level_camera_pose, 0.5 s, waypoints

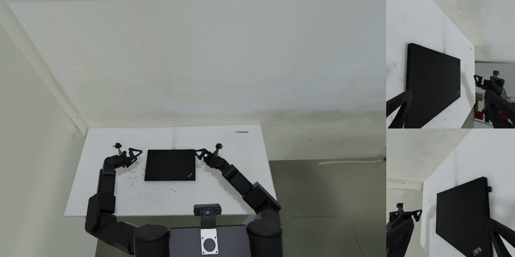R 27 1192 608, -70 42 57, 52 85 1, 98. L -342 1188 607, 76 42 50, 48 -88 0, 99. Camera 1322, -1 83 56, 100 1 0
R507798402430542557552585501098 L414797402576542550548412500099

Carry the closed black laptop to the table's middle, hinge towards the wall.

done
